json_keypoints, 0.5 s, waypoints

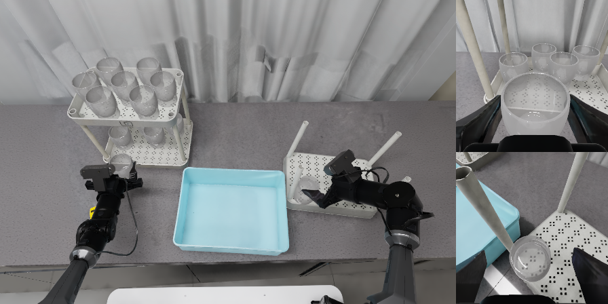R 319 -268 162, 54 46 -70, 62 -78 -3, 96. L 406 313 117, 95 3 -32, 3 -100 1, 69. Camera 1 -8 852, 52 -1 -85, -2 -100 0
{"right": {"points": [253.9, -322.9, 246.5, 283.0, -222.5, 163.8, 355.4, -313.3, 160.5]}, "left": {"points": [292.5, 309.5, 155.5, 407.7, 268.2, 117.8, 404.9, 357.5, 117.1]}}

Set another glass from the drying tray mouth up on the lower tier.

{"right": {"points": [256.4, -318.1, 205.1, 286.3, -218.0, 122.2, 359.2, -309.1, 120.5]}, "left": {"points": [347.7, 308.5, 161.3, 463.7, 270.5, 128.7, 462.1, 349.6, 126.7]}}
